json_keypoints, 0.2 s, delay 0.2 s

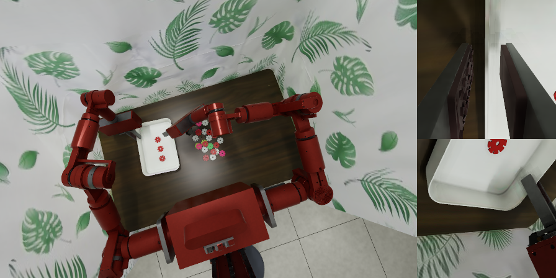R 398 65 142, 13 57 -81, -44 77 46, 93. L 433 260 36, -35 -13 -93, -7 -98 16, 15. Camera 201 -28 926, 13 -5 -99, -30 -95 1
{"right": {"points": [381.7, -3.1, 240.2, 422.3, 21.2, 116.2, 372.8, 108.3, 168.7]}, "left": {"points": [475.4, 275.5, 147.4, 431.9, 242.9, 38.9, 434.5, 277.7, 33.2]}}

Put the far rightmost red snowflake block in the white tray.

{"right": {"points": [379.8, -0.4, 237.0, 419.8, 23.5, 112.6, 370.2, 111.3, 165.7]}, "left": {"points": [478.5, 276.9, 184.8, 431.7, 207.9, 82.4, 439.9, 316.2, 64.8]}}
